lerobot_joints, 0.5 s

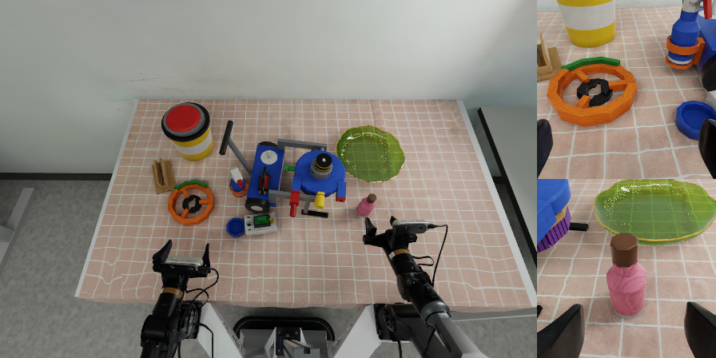R joints 3 55 -5 -4 -18 4, 258 -278 111, 87 6 -49, 6 -100 -2, 68. L joints -4 -2 0 -2 25 2, 173 283 126, 93 -8 -36, -9 -100 -2, 101. Camera -42 36 947, 47 2 -88, 1 -100 -2
{"right_j1.pos": 3.2, "right_j2.pos": 55.0, "right_j3.pos": -5.2, "right_j4.pos": -3.7, "right_j5.pos": -17.6, "right_j6.pos": 3.9, "right_grip.pos": 67, "left_j1.pos": -4.4, "left_j2.pos": -1.8, "left_j3.pos": 0.0, "left_j4.pos": -1.7, "left_j5.pos": 24.7, "left_j6.pos": 1.6, "left_grip.pos": 100}

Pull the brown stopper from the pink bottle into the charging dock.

{"right_j1.pos": 4.9, "right_j2.pos": 72.0, "right_j3.pos": -7.6, "right_j4.pos": -0.7, "right_j5.pos": -29.8, "right_j6.pos": 0.1, "right_grip.pos": 67, "left_j1.pos": -4.4, "left_j2.pos": -1.8, "left_j3.pos": 0.0, "left_j4.pos": -1.7, "left_j5.pos": 24.7, "left_j6.pos": 1.6, "left_grip.pos": 100}
